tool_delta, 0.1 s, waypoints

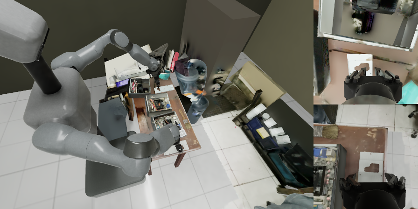R 164 1015 363, 27 96 10, 34 0 -94, 86. L 17 1016 959, 14 99 3, -25 0 97, 27. Camera 1024, 0 81 59, 100 0 0

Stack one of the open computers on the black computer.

R517495443500500500503 L493499455499501499505
